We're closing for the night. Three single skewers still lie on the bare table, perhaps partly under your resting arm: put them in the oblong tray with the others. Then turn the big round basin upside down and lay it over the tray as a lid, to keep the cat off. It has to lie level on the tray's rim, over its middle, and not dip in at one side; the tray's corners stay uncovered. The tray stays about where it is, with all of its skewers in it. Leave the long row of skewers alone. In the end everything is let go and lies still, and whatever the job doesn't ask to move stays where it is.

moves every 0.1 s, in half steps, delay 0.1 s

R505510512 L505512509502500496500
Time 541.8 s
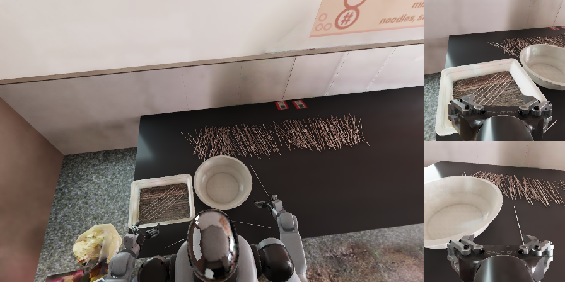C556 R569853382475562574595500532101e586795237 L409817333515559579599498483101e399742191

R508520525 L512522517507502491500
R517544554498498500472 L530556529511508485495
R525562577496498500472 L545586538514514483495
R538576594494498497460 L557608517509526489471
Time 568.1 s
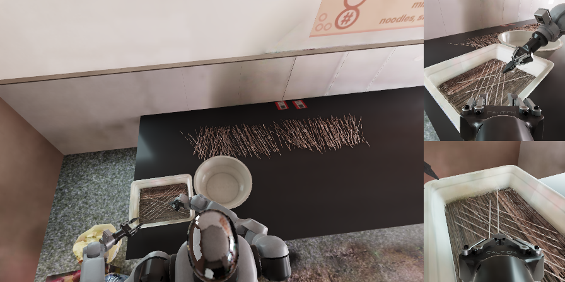C556 R418871374430567524534501594001e548803308 L383849343556547568578499437045e381769225

R501508506502498496522 L499500492
R504506502500500498517 L504500498
R502502502500500500505 L502502498
hold
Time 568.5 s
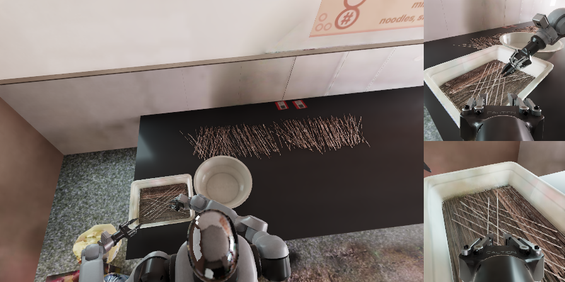C556 R418872374431568525533500594022e548802311 L383849342556547568578499437045e381768223

hold
hold
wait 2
R508488503502500502500 L514502503502506504500
R518476506503500506500 L525502508501510506500
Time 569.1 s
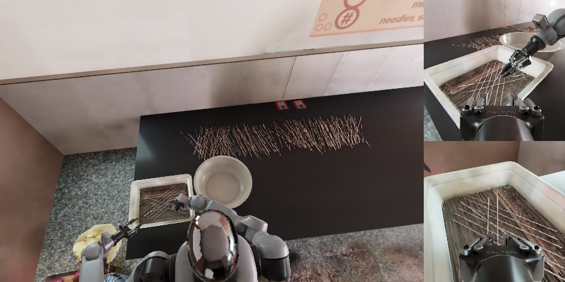C556 R419872375431568525533499594022e551802311 L384849342556547568577499436045e381768224

R545450512509502515500 L554500523505520512500
R567432516510502519500e597494489 L575502533508530519500
R593430516510504521500e614488480 L595498537510538521500
R601428515512504521500 L601498535510538525500
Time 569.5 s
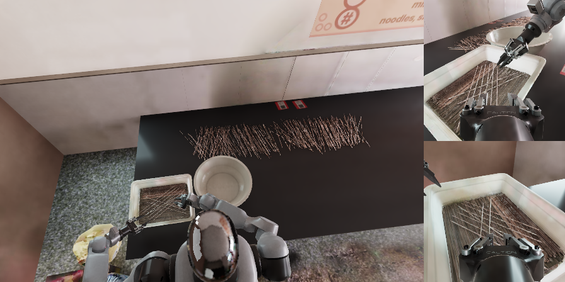C556 R432860379424557530535497594022e567801307 L398850348562552558563511423045e379769229

R616444509508508519512 L605496536512538525500
R620454505509510517512 L607496534512540525500
R626470501507510515516 L603496534514538527500
R629482498503510512510 L603494534514538527500
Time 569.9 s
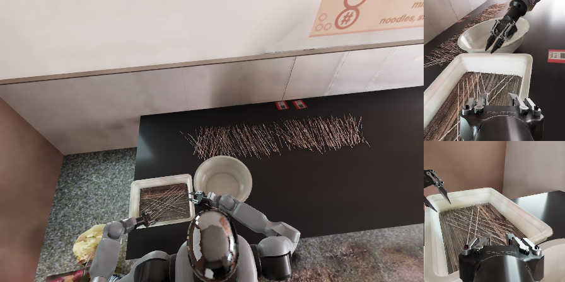C556 R458851380419545538541497591035e588797297 L418850356565561546536529411045e377772238

R633492498501512510513e577472427 L606492528514538527500
R631496496501514508509e567472426 L606490528515536530500
R633502492499516508513 L606490526515534530500
R633502492499514508509 L608488526515534530500
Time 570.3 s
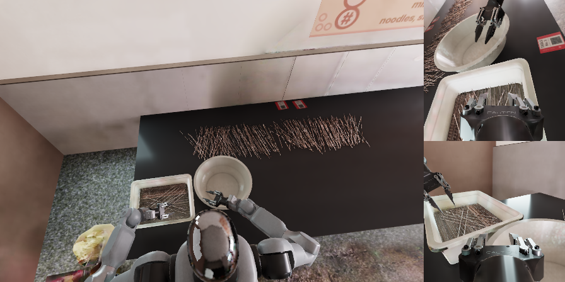C556 R486850380421539547550499586050e604790284 L439849362560571536504542409045e378777249

R633504492499514506510 L606488524517534532500
R635506492498516504506 L606488522517534532500
R636506486496516504500 L607492518517532534500
R634504486496516504500e541450447 L605496516519530536500
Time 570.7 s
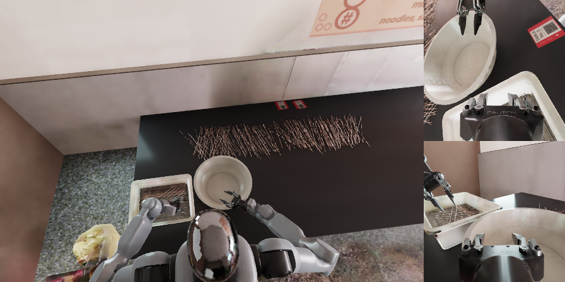C556 R513849379424535555560503580060e616779274 L459848368548582532471549418045e383785262

R634502484496516502500e539448449 L602500509517528534500
R636500482494516499500 L592504506515524532500
R637496478494516497500 L564504502512516523500
R635492474494514495500 L544504498507510513500
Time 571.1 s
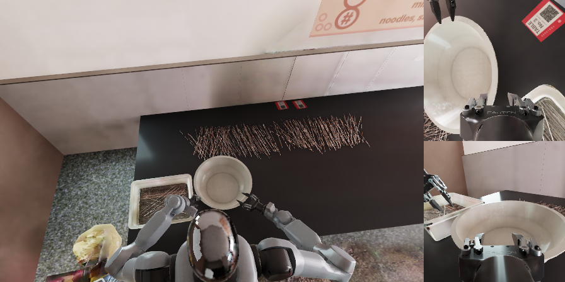C556 R541848376431536562569506573060e625764268 L477849369534587535447548430045e391792274

R631490470491510491500 L516502499503504506500
R631486470491508487500 L506500499
R617478469491506485500e533386513
R603478467489504485500e527376535
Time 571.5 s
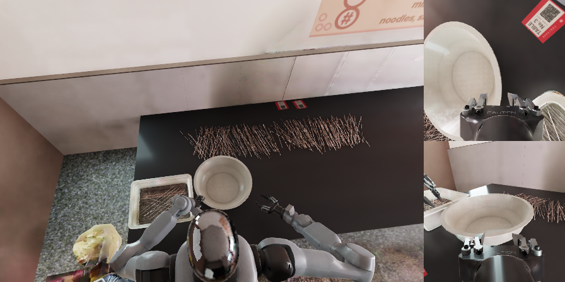C556 R569845371439545565574505567060e633744269 L479849369532588536445548432045e394793277

R568482476491500489500
R540492482493498491500 Le491492509
R515498487 Le493492509
R503502492
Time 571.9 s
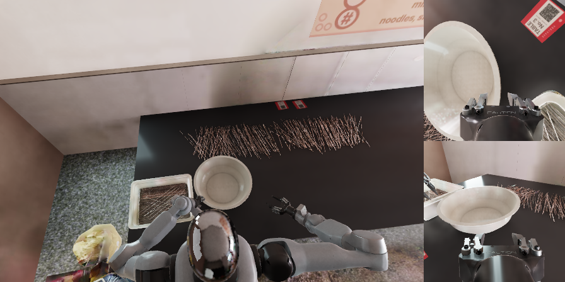C556 R579842368442552563574503567060e635727276 L479849369532588536445548432045e393793277

R498502498
hold
hold
hold
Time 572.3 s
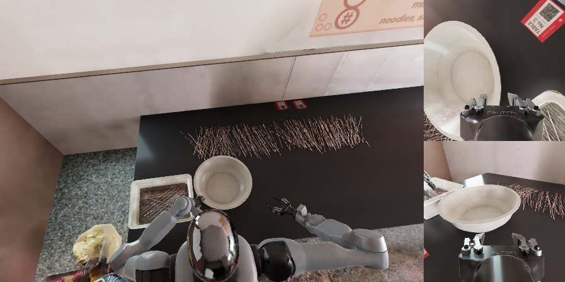C556 R579842367442552563575504566060e635727276 L479849369532588536445548432045e393793278

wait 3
L505514509
L511528515
L514548519
L518560524
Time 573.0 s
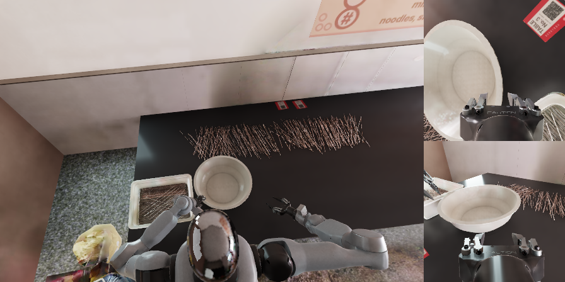C556 R579842367442552563575504566060e635727276 L481853372532587536445549432045e395794279

L518566524
L516564524
L510552517
L507542513
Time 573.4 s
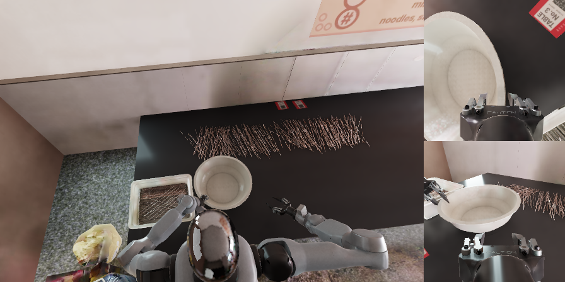C556 R579842367442552563575504567060e635727276 L485865376532587536445548432045e400797282

L503524508500502502460
L500510504500502502460
L500502502500500500467
L500502500498500500486
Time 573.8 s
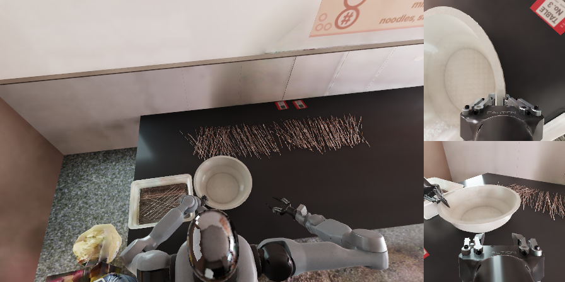C556 R579842367442552563575504567060e635727276 L486868378532588536444548432012e402798283

L500502500498500500489
L498502500500500500489
L498502500500498500490
hold
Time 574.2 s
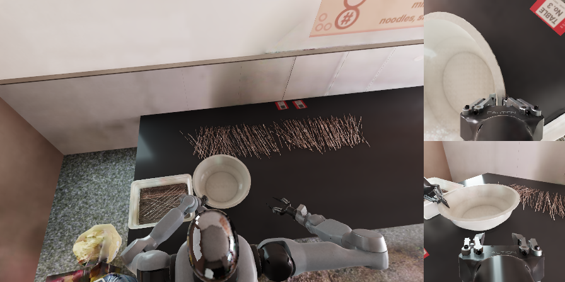C556 R579842367442552563575504567060e635727276 L486868377532588536444548432011e402798283

L498492500
L498480500
L500456502
L505432507
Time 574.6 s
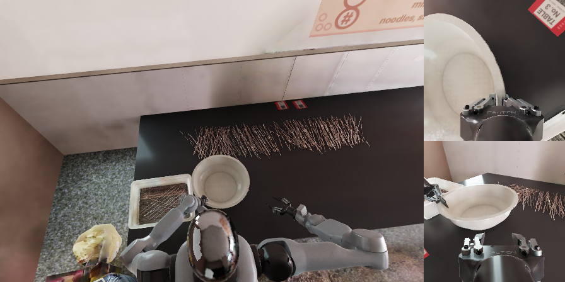C556 R579842367442552563575504567060e635727276 L484866375530589533444545430011e402797283

L511430515506502497490
L511444515506502497490
L507470507
L507482509
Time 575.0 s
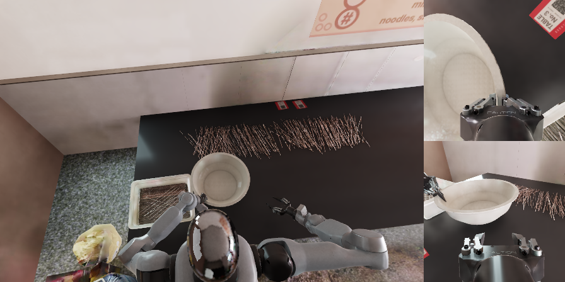C556 R579842367442552563575504567060e635727276 L484858376531589534444546431011e401796284

L507484511
L507484511
L507484509
L507486509
L505488509
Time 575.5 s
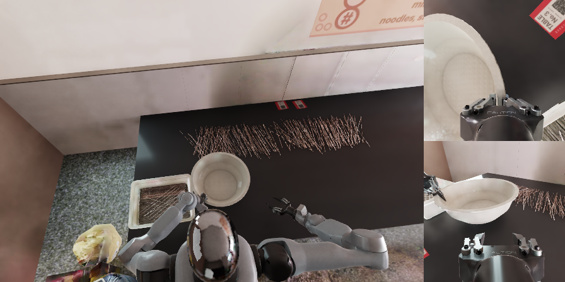C556 R579842367442552563575504567060e635727276 L485857377531588535444547432011e400796284

L504494504
L504496502
hold
hold
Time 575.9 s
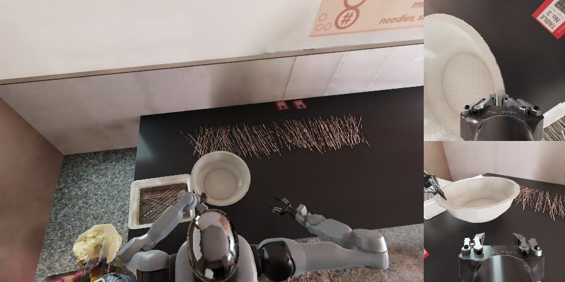C556 R579842367442552563575504567060e635727276 L485856377532588535444547432011e400796284

hold
L498490498
L496480496500502496490
L485456489501502490490
L473438486503502488490
L457416470501502486490
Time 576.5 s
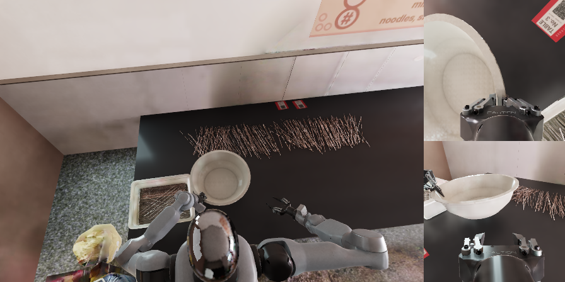C556 R579842367442552563575504567060e635727276 L482848375537586535446551433011e394792280

L444402455499502484490
L421402443497498488490
L412406434493496491490
L406416427486492497490
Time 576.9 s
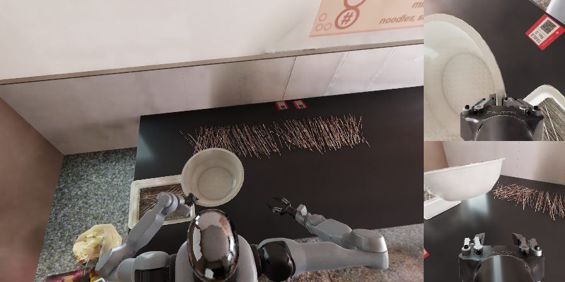C556 R579842367442552563575504567060e635727276 L468829363546583532454554430011e380780269

L402422427484488503490
L400428429481484506490
L402430431479484508490
L406432433477480512490
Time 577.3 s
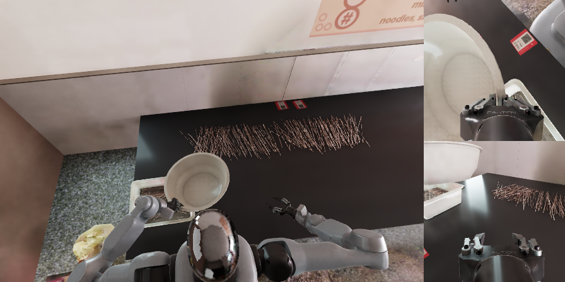C556 R579842367442552563575504567060e635727276 L448813348542588524461541418011e366757257

L408434433473476514490e455324468
L418438432469474513490e472352477
L419440436465470515490
L437440442461462509490
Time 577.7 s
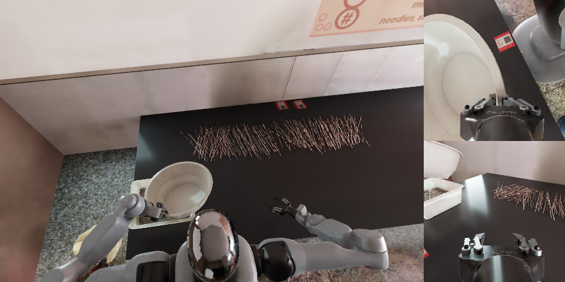C556 R579842367442552563575504567060e635727276 L431800333529595509476516404011e360732252

L449444447459456504490
L464448459453454504490e493384530
L476462476472470501490e496412520
L466466475476466500490
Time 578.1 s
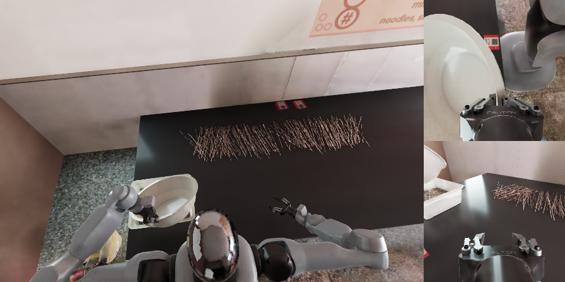C556 R579842367442552563575504567060e635727276 L425790325527596492503491400011e360719253

L485456465463450491490
L489444471453438490490e536328503
L498440500457442484490e556302521
L501438514461442484490e568332530
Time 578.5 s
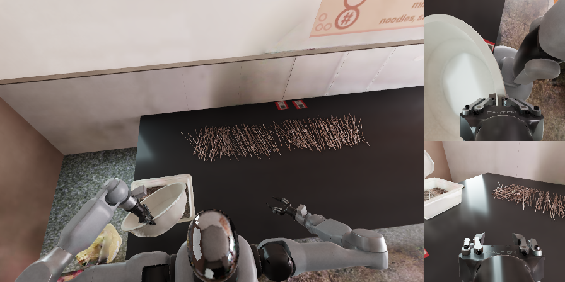C556 R579842367442552563575504567060e635727276 L426779320543588478536461415011e365696254

L506444527464442479490
L511444535468442473490
L508448547473444465490e535446529
L503452556475446462490e525464530
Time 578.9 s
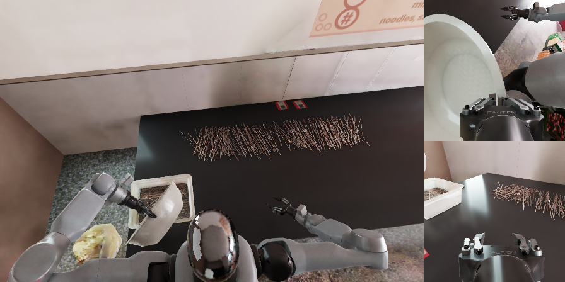C556 R579842367442552563575504567060e635727276 L430768326569571482553435446011e373677259

L492460562480448458490
L486466563486448455490
L474476562491448449490e478534502
L464484559495450447490e477536506
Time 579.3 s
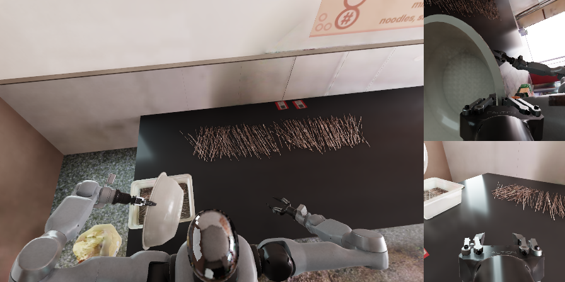C556 R579842367442552563575504567060e635727276 L429761338591542506542413473011e371680260

L453502554501450448490
L449512550507450448490
L448530537513450451490e463586483
L449542530518448453490e465596483
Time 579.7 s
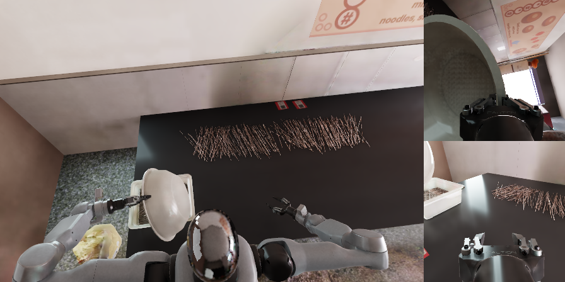C556 R579842367442552563575504567060e635727276 L420765348591507541517404479011e365694258

L458554520522446458490
L466556515524446462490
L477554510525444466490
L486558505525442470490
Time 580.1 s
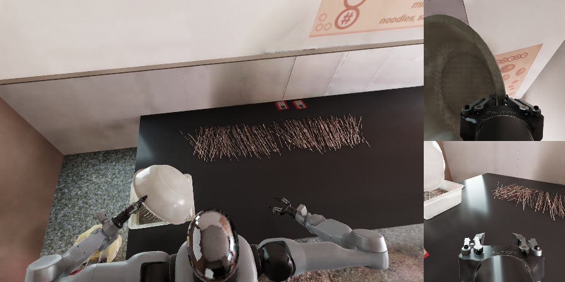C556 R579842367442552563575504567060e635727276 L413777353565475572503406465011e360718254

L492556503522438474490
L496552502520434478490
L500542500514436479490
L502536498510440481490
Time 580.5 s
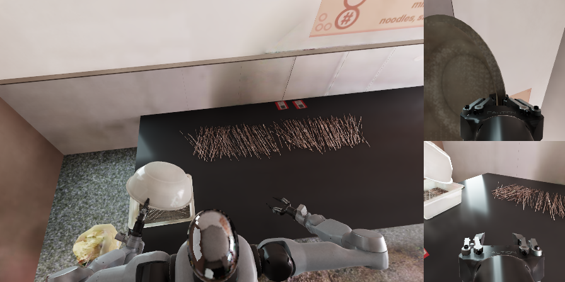C556 R579842367442552563575504567060e635727276 L412790355519458589508411456011e364747248

L502522496507450485490e562624433
L502514498505460486490e571608428
L494502497505470492490
L498496498504482496490
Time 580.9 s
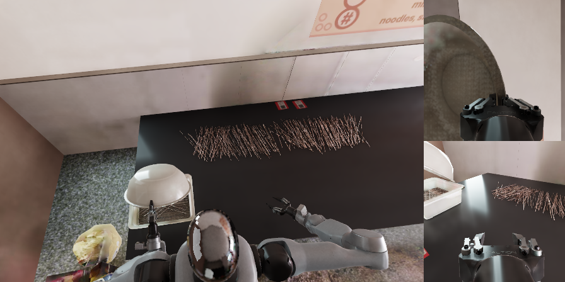C556 R579842367442552563575504567060e635727276 L412796355486457589513410458011e374768238

L500494496504492500490
L500492496e512508481
L500490496e508504483
L501492494
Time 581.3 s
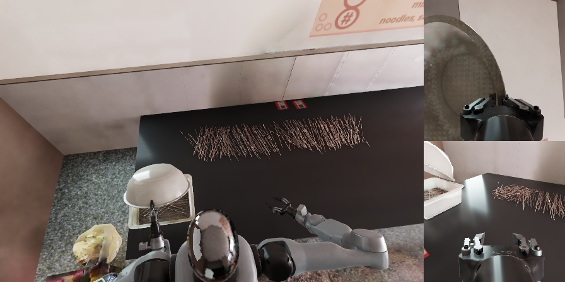C556 R579842367442552563575504567060e635727276 L412796356483457588513410459011e377772236

L503492494
L503492494
L500496496
hold
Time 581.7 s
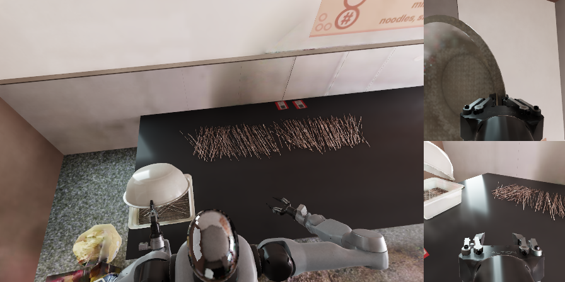C556 R579842367442552563575504567060e635727276 L412795355483455588514411457011e378772235

hold
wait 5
L500512502
L500524502
L500536504500498500490e538538475
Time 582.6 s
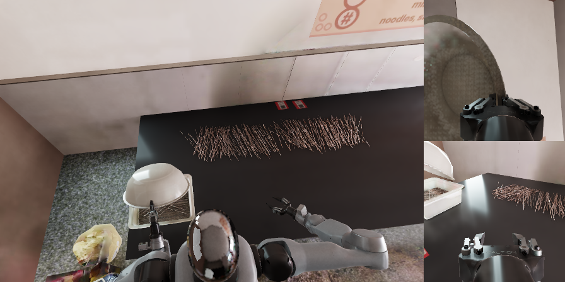C556 R579842367442552563575504567060e635727276 L412797355483455588514411457011e380774234

L502542504500496500490e551546469
L495544486494494497516
L501540466490498497516
L508548453488500497534e531498445
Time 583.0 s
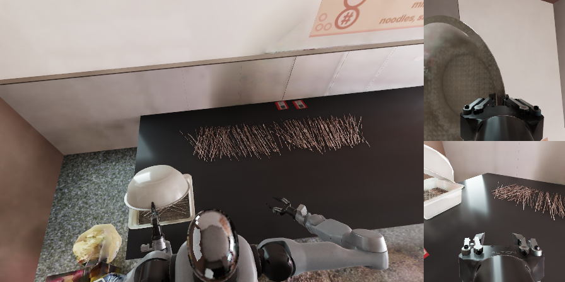C556 R579842367442552563575504567060e635727276 L413804352482456588515410458022e386778228

L509556447486500497525e542500434
L503566448484498497532
L504566454484498499521
L506572460486498499526e544508458
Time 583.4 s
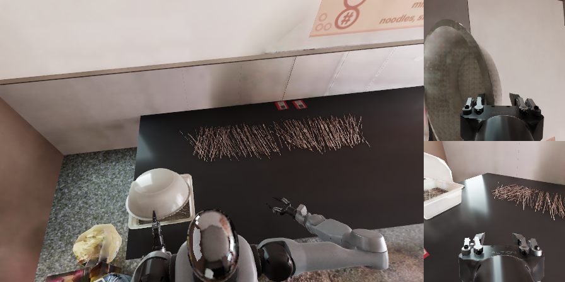C556 R579842367442552563575504567060e635727276 L414814342482463591514407465061e392778219

L507580463486500497517e556516455
L499584470484498497524
L498584476486498499516
L501584484488498499518e545526488
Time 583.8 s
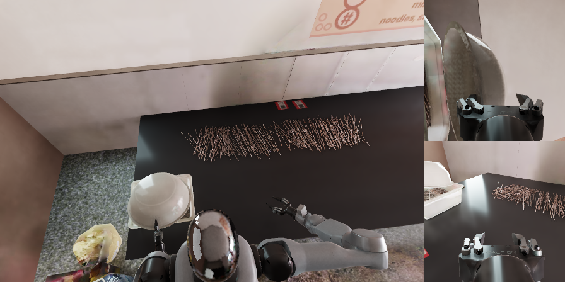C556 R579842367442552563575504567060e635727276 L415828336482470594513405472090e400781214

L505582488488500497511e551530491
L497572494490498497507
L496564496492498499500
L500554498
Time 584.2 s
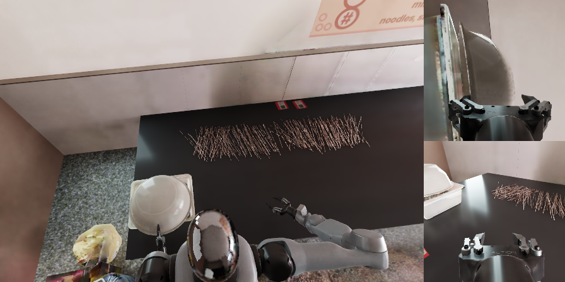C556 R579842367442552563575504567060e635727276 L415841335481474595513404477101e407787214

L504550496
L503558490e542528504
L503568484e552532507
L496560498484496497500
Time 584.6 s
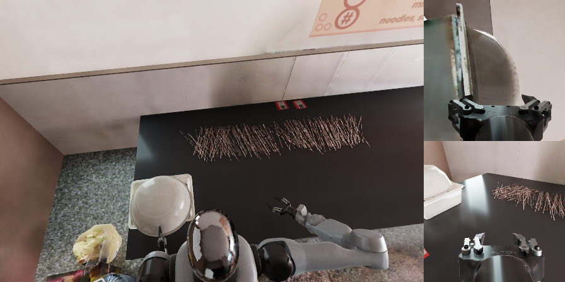C556 R579842367442552563575504567060e635727276 L416850333482474595512404476101e411790216

L495540516476498498500
L497514528474500496500
L499508532472500495500
L503502528476500494500
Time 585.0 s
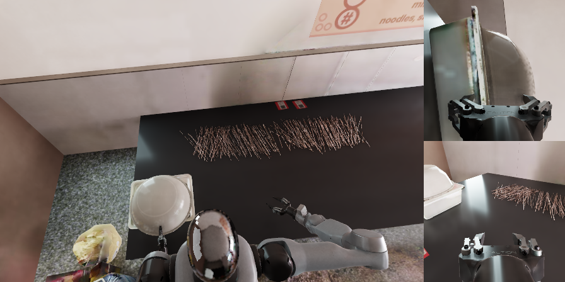C556 R579842367442552563575504567060e635727276 L414854338481492598512401494101e410788214

L504502522480498494500e485482489
L506506497488498497500e499486484
L507506472
L510512437
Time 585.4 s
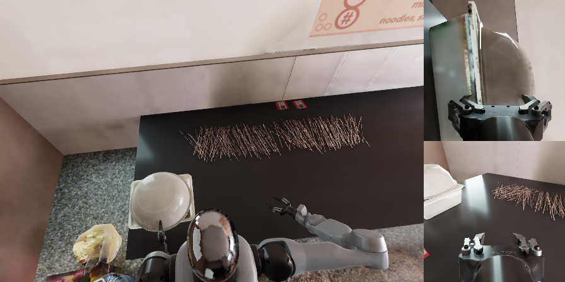C556 R579842367442552563575504567060e635727276 L415853339481499598510401501101e407784211

L512510415
L513506407
L512498411
L508498434e518470461
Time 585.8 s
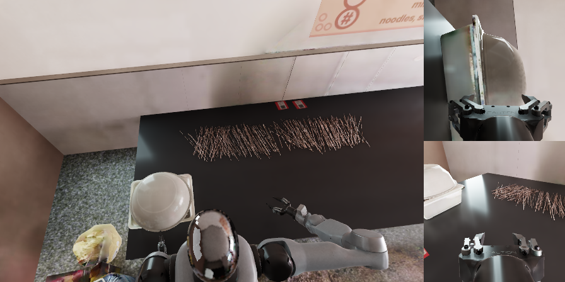C556 R579842367442552563575504567060e635727276 L418851322481498598510401500101e408778204

L504502458e516480473
L500502482
L501508492
L502508496
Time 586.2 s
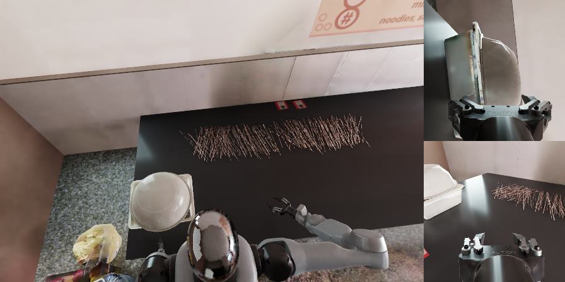C556 R579842367442552563575504567060e635727276 L418850317481499598510401501101e410774200

L502510496
L502510496
L502510496
L500510496
L500506496
L502504496
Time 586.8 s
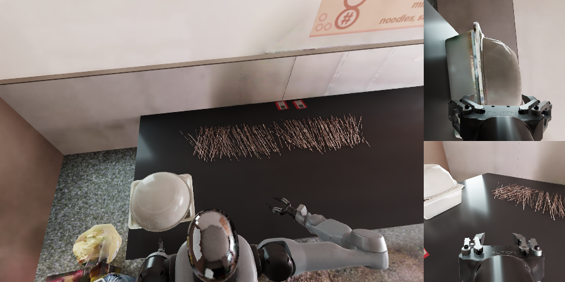C556 R579842367442552563575504567060e635727276 L418851317480500598510401502101e410774200

L502504498
hold
hold
hold
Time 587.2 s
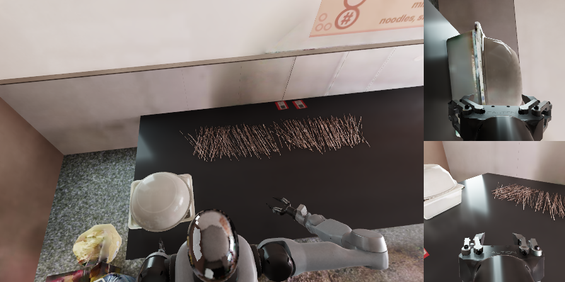C556 R579842367442552563575504567060e635727276 L418851316480500598510400502101e410774200

hold
hold
hold
hold
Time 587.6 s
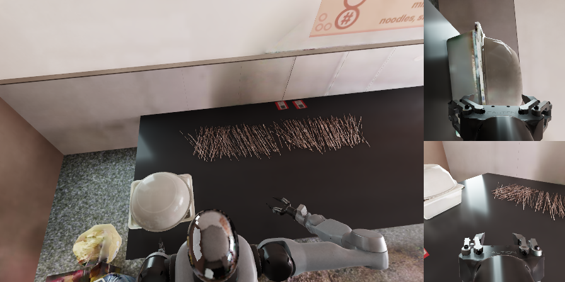C556 R579842367442552563575504567060e635727276 L418851316480500598510400502101e410774200

hold
hold
hold
hold
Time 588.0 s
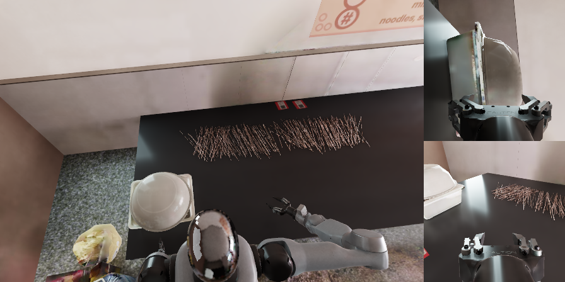C556 R579842367442552563575504567060e635727276 L418851316480500598510400502101e410774200

hold
hold
hold
hold
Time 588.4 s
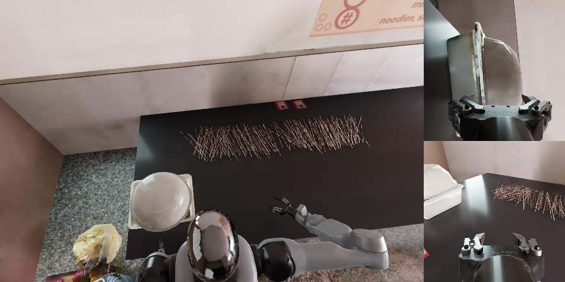C556 R579842367442552563575504567060e635727276 L418851316480500598510400502101e410774200

done
